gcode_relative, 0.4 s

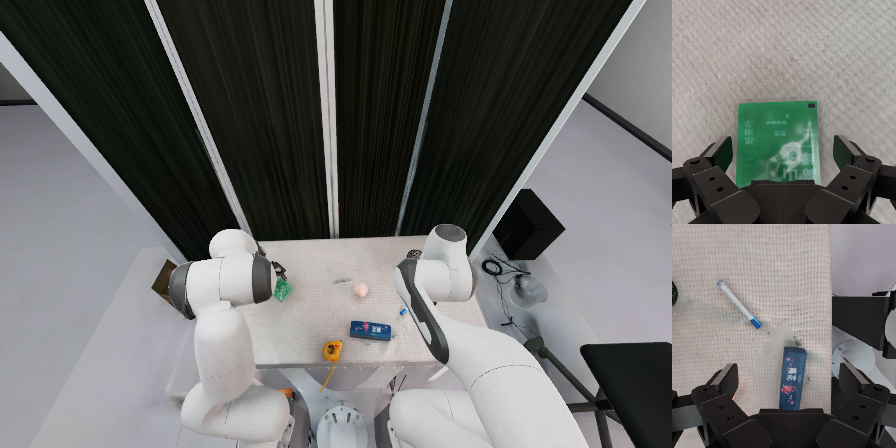R 325 -262 300, -3 -1 -100, -100 0 3, 85. L 479 293 43, -20 -38 -90, -77 63 -10, 85. Camera -61 -12 1119, 65 4 -76, 3 -100 -2

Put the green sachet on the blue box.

T2 G91 G1 X-0.1 Y0.1 Z0.0
